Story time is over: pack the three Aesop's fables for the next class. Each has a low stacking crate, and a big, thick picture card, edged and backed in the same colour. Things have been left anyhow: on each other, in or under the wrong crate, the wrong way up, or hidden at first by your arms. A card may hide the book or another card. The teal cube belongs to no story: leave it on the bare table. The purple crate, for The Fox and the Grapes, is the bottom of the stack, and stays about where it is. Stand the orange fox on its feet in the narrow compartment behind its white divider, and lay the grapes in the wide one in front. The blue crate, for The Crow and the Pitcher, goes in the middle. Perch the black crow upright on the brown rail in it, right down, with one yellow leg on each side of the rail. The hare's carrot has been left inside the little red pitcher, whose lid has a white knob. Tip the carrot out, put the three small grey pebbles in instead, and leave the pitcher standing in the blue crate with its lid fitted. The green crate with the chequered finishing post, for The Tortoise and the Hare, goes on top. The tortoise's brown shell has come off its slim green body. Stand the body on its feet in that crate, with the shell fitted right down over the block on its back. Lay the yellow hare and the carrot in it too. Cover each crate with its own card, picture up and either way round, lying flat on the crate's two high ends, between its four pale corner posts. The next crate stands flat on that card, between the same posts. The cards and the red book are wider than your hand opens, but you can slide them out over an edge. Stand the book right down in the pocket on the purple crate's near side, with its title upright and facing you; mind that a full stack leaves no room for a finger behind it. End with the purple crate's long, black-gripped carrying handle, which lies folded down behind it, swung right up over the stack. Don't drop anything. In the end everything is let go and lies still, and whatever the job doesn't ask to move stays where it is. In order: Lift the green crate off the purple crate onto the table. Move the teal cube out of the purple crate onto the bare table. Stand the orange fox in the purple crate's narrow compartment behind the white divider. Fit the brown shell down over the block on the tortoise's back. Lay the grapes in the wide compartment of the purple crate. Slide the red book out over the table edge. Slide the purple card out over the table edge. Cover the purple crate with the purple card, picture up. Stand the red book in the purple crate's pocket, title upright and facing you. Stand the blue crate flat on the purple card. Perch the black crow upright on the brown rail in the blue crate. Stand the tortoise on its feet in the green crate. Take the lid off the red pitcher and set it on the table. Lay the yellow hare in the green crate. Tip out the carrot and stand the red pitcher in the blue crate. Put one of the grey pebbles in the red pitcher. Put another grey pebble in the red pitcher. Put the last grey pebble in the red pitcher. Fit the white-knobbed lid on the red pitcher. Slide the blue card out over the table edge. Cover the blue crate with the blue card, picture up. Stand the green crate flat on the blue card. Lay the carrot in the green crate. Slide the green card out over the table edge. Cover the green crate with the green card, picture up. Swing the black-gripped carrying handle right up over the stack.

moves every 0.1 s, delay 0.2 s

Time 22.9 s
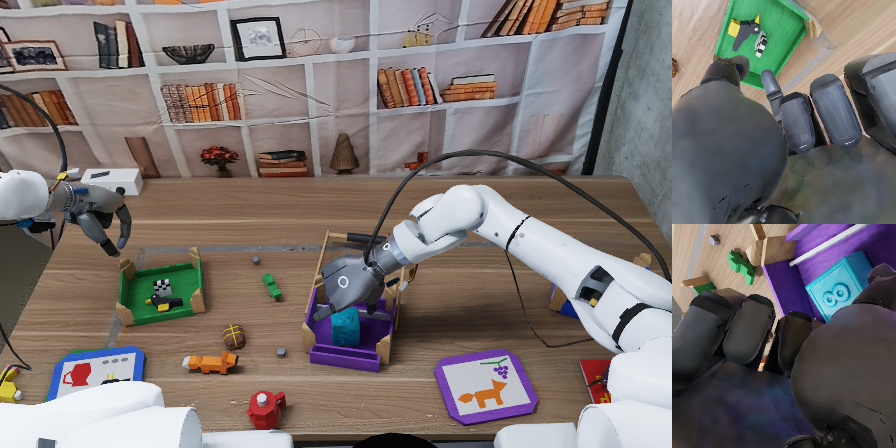C544 R499726421497587550600500507086e590653360 L391698436501598482496518598016e388639328

R500509499
R499509499e502499499
R500509499500501500500e502499499
R502507499
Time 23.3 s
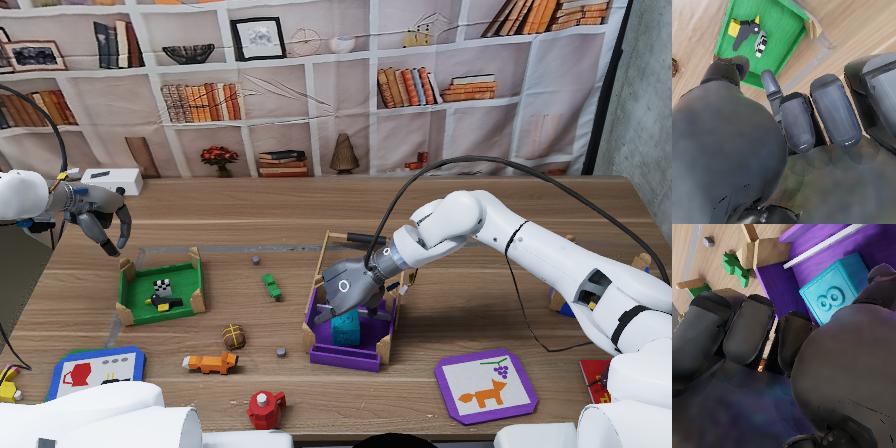C544 R499729421497587550600500507086e590654359 L391698436501598482496518598016e388639328

R502507500
R500508500
R500509499
R500509498
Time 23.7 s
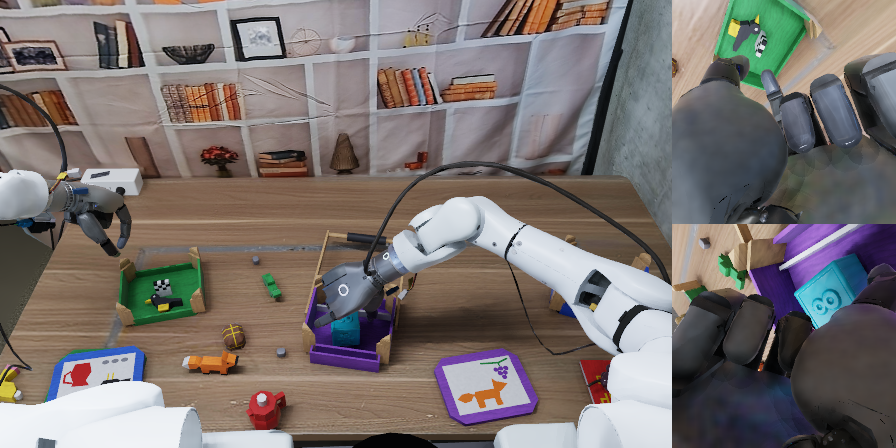C544 R499732421497586550600499506086e590654359 L391698436501598482496518598016e388639328

R500509498
R500508499
R499505499500500500460
R499502499500500500460
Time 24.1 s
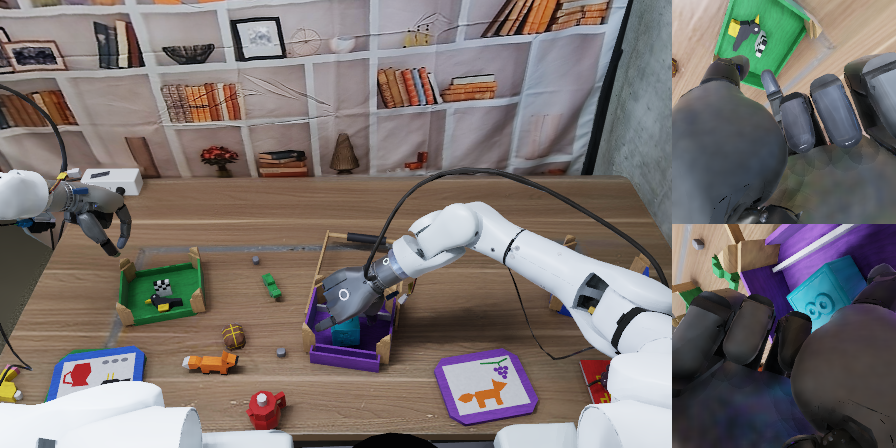C544 R499735421497586550600499506086e590655359 L391698436501598482496518598016e388639328

R500501499500500501472
R500501499500500500486
R500501499500500500487
R500501499500500500487
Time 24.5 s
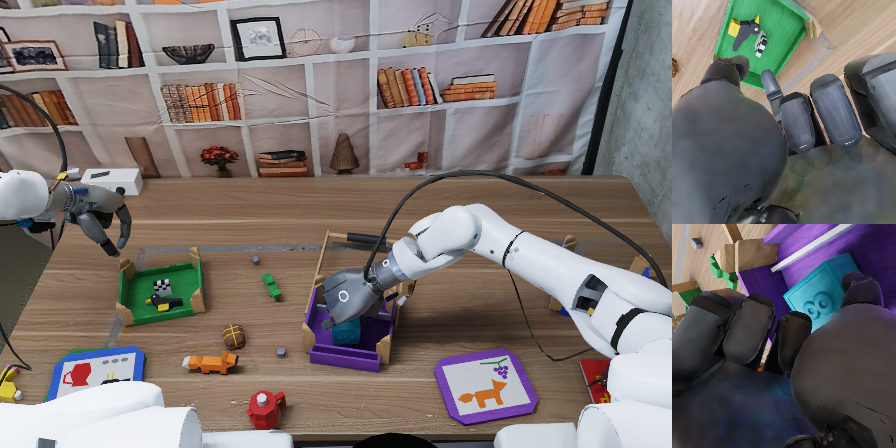C544 R499735421497586550600500506044e590655359 L391698436501598482496518598016e388639328

R500501499500500500487
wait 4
R500483500500501500490
R500466499500502500490
R499447503501504501490
R500438506501506501490
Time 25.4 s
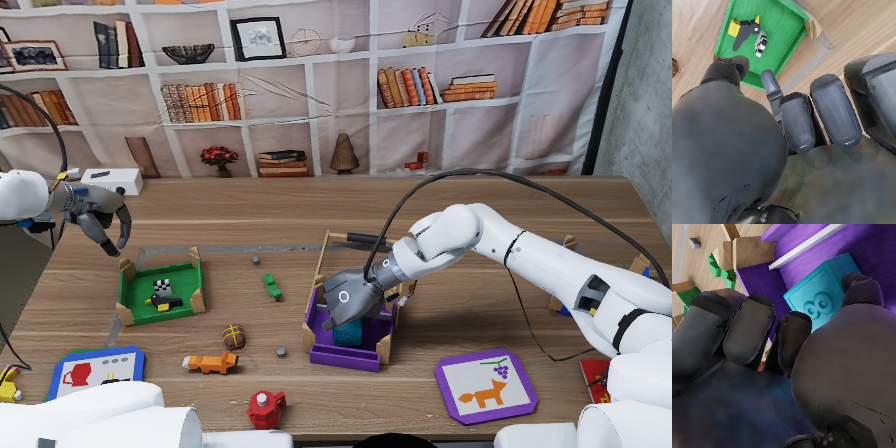C544 R500728419499587549600499504044e592653359 L391698436501598482496518598016e388639328

R510440511502507501490
R520445515502508500490
R531467518502508500490e521479498
R533483519502506500490e520482496
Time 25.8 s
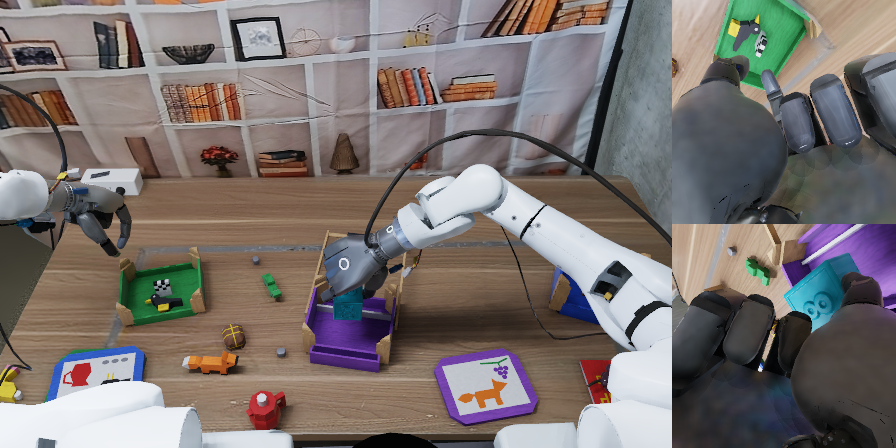C544 R504708422503587549600500494044e597648358 L391698436501598482496518598016e388639328

R536495517501506499490
R521497511500504500490
R523500512500503500490
R528502514500503500490
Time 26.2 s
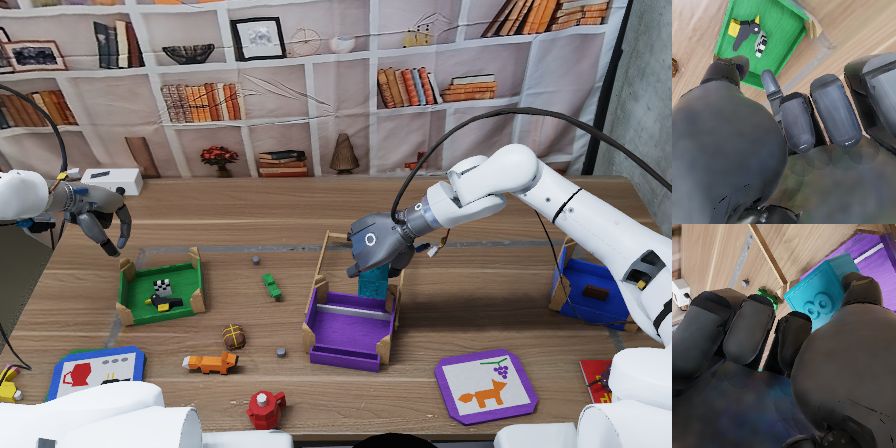C544 R515705428507586550599499487044e603644357 L391698436501598482496518598016e388639328

R536503518501505500490
R523501513501504500490
R523502512500504500490e508490497
R528503514500504501490e509489497
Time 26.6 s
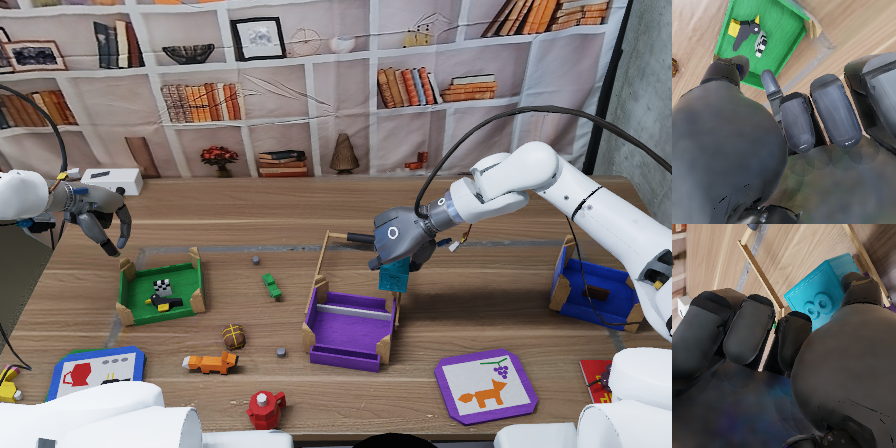C544 R526707433509586550599499483044e606642355 L391698436501598482496518598016e388639328

R538504519501505499490
R525502513500504499490
R522502511500503500490
R528503514500503501490
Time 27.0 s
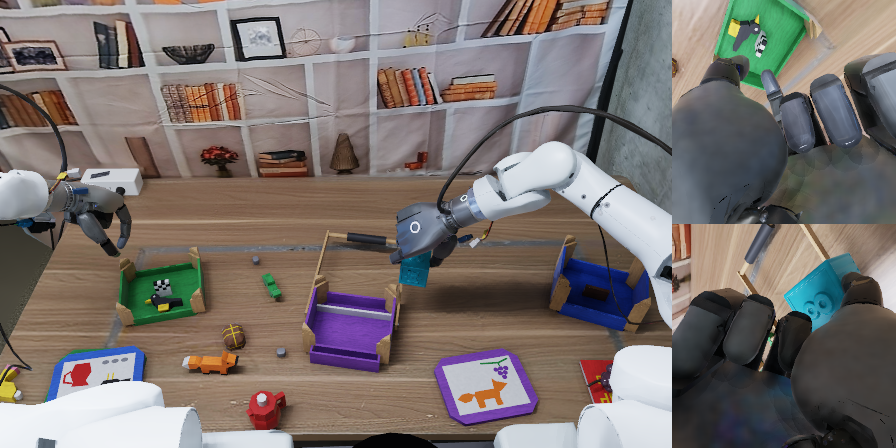C544 R537709438512587549597499478044e609640354 L391698436501598482496518598016e388639328

R536504517500505500490
R525501512501504500490
R523501512501504500490
R528504514500504500490
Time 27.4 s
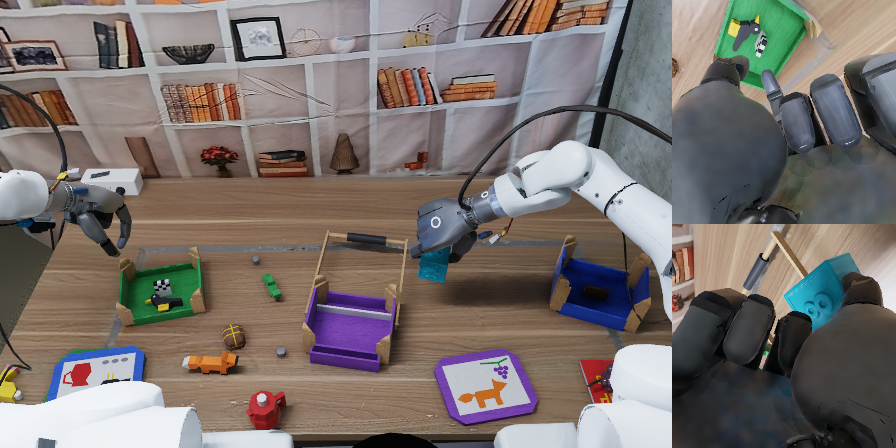C544 R547711443514586548596500473044e610639354 L391698436501598482496518598016e388639328

R536506517500505500490
R523501513501503500490
R521504512501504500490
R525509514500505500490
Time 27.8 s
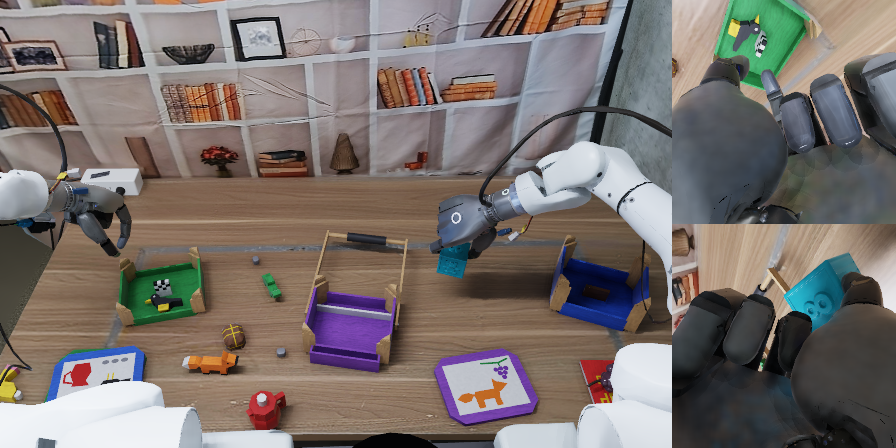C544 R558714448516586548595500469044e610638354 L391698436501598482496518598016e388639328

R533514515500506500490
R520508510500503500490
R511516506500503500490
R504522506501504501490
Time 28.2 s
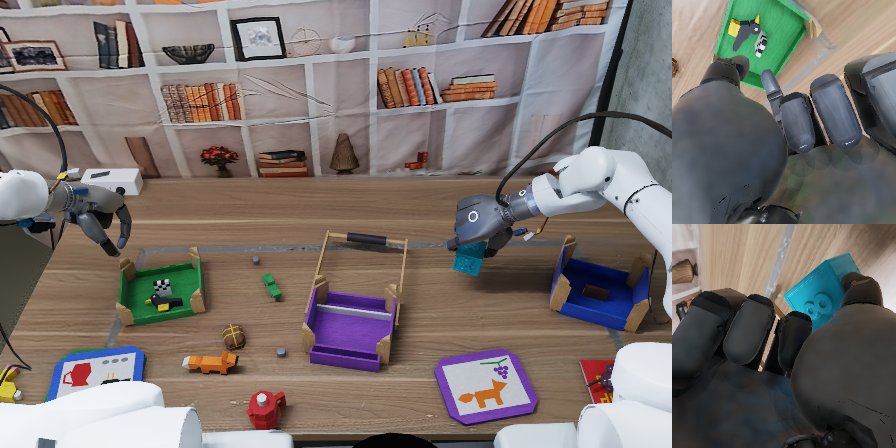C544 R568719453519586547593499463044e608639355 L391698436501598482496518598016e388639328

R506528503500504500490
R506525500499503500490
R502514501
R500510501
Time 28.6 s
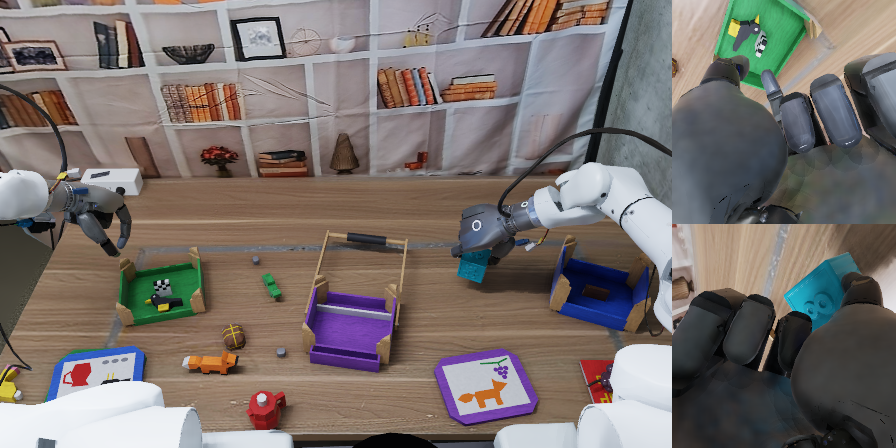C544 R569727454521586546591500459044e607641355 L391698436501598482496518598016e388639328

R499509502
R499510501500501500490
R500509501
R500508501
